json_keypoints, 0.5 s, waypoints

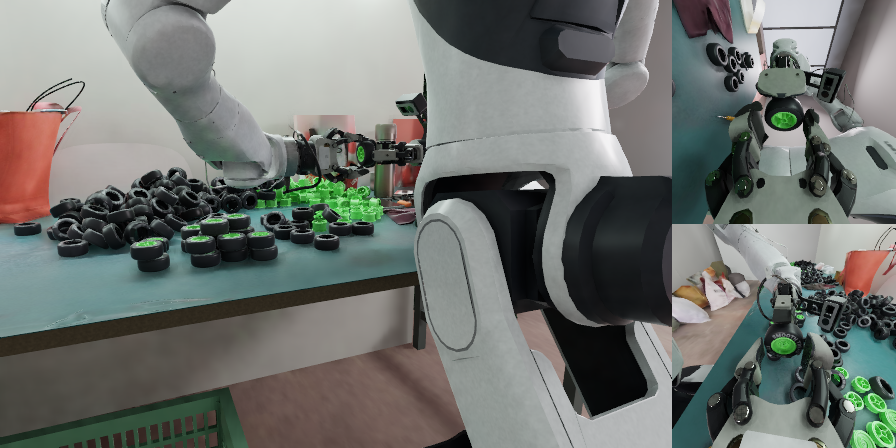R 323 23 178, 0 100 0, 100 0 0, 53. L 322 36 179, -1 -100 0, 1 0 100, 51. Camera -503 471 248, 89 -40 -23, -41 -91 0
{"right": {"points": [323.1, -97.3, 178.0, 286.1, 22.5, 178.1, 359.1, 22.8, 178.2]}, "left": {"points": [322.5, 156.2, 179.3, 321.7, 36.2, 214.8, 321.3, 36.2, 143.7]}}

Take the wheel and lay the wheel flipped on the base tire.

{"right": {"points": [322.8, -97.7, 177.8, 294.9, 22.2, 178.1, 350.0, 22.4, 178.3]}, "left": {"points": [322.6, 156.5, 179.2, 322.1, 36.5, 221.3, 321.5, 36.5, 137.3]}}
